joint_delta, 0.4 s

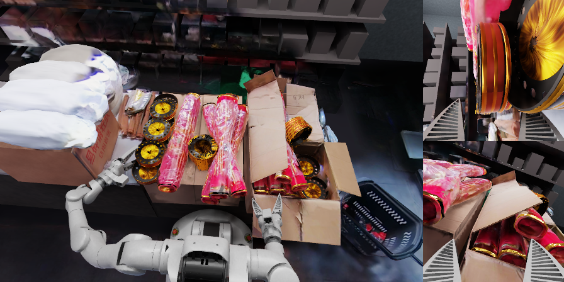R joints -146 -11 10 -165 -6 -22 0, 349 -264 404, 92 -1 -39, 12 -94 31, 119. L joints 70 56 -8 -52 62 -62 23, 579 448 356, 85 -49 -19, -16 10 -98, 100. Camera -136 -24 1572, 57 4 -82, 7 -100 1

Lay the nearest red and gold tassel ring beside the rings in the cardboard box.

L473499538508491516499501
